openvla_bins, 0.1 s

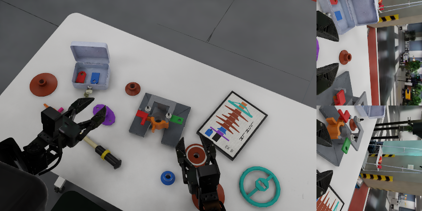R 100 97 902, -12 -72 68, 99 -15 2, 48. L -189 -5 965, 53 -56 64, 83 51 -24, 44. Camera 954, 0 -46 -89

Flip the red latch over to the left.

126 128 135 120 120 111 49 145 141 126 120 126 137 40
